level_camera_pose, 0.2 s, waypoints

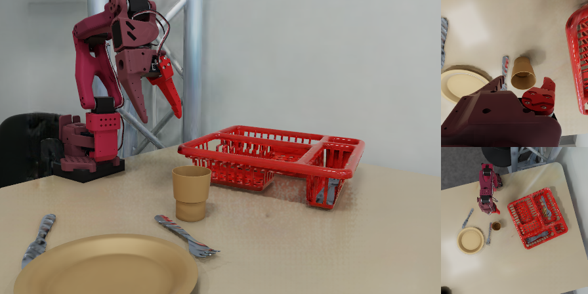R -91 83 551, 18 96 -22, 76 0 65, 49. Camera 219, 1 22 97, 100 -4 0
R477521388518596478576500565049

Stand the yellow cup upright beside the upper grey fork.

R477521388518596479576500565050
